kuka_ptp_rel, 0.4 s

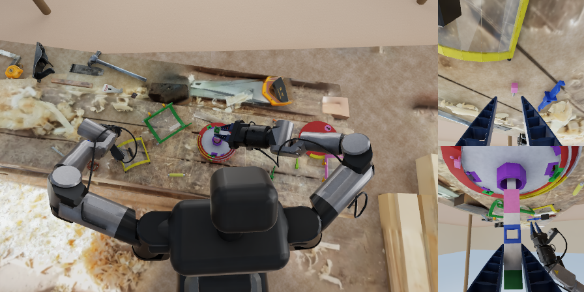R joints -88 -70 102 -116 107 2 -82, 398 11 165, 32 80 -50, -93 37 0, 22. L joints -79 88 -100 -88 -98 -42 27, 438 497 61, 30 19 -93, -56 83 -1, 33. Camera -14 33 1271, 30 -2 -95, -5 -100 1

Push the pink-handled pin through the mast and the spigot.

R: PTP_REL {A1 3.42, A2 1.14, A3 -1.71, A4 1.47, A5 0.65, A6 -0.02, A7 -1.44}
R: GRIP(0.0)
L: GRIP(33.7)
